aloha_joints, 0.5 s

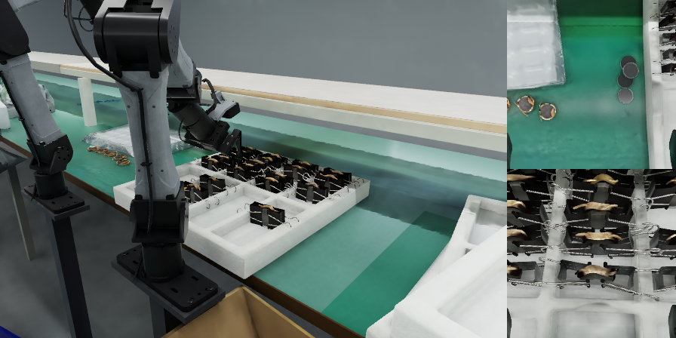R joints 41 82 49 -19 26 31, 316 -47 124, 69 4 -72, 4 -100 -1, 98. L joints 13 76 99 -84 7 10, 273 270 323, 49 -2 -87, 0 -100 2, 98. Camera -288 -689 400, 70 63 -35, 67 -74 0
[0.218, 1.330, 1.722, -1.467, 0.126, 0.181, 1.00, 0.720, 1.437, 0.847, -0.331, 0.446, 0.533, 0.99]

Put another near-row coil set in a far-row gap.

[0.218, 1.330, 1.722, -1.467, 0.126, 0.181, 1.00, 0.864, 1.325, 0.709, -0.358, 0.611, 0.691, 1.00]
